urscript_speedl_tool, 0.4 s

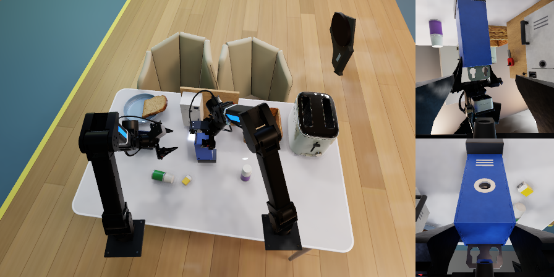R -44 928 578, -48 88 -1, -3 -2 -100, 62. L -175 895 562, 87 39 30, -29 -8 95, 84. Camera 1101, -2 84 53, 100 3 0

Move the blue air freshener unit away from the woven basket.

speedl(in_tool([-0.019, 0.002, 0.061, -0.01, 0.01, -0.03]), a=5) # right
rq_move(191) # right
speedl(in_tool([0.058, 0.033, 0.102, 0.47, 0.07, 0.12]), a=5) # left
rq_move(0) # left
